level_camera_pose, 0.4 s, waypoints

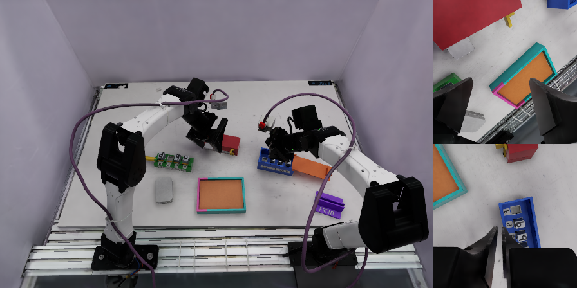R 169 755 470, -60 73 34, 45 -4 89, 7. L -34 766 515, 49 87 2, 74 -40 -54, 83. Camera 881, -2 83 56, 100 2 0
R542689367440573534545496589007 L491692379549587502574460446083

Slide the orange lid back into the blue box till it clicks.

R575693360437570535549502587000 L524688380569571490502484401084
